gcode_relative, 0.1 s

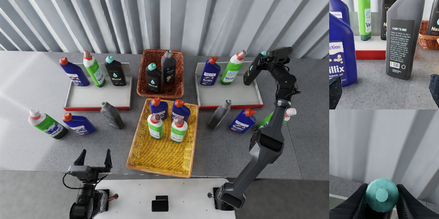R 602 -498 249, 95 6 -30, 12 -98 18, 30. L 185 280 114, 99 -4 -11, -4 -100 2, 100. Camera -4 -8 926, 44 -1 -90, -2 -100 1

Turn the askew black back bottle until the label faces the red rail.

T1 G91 G1 X-0.9 Y0.0 Z1.5 A0.4 B-0.6 C0.5 S0.0
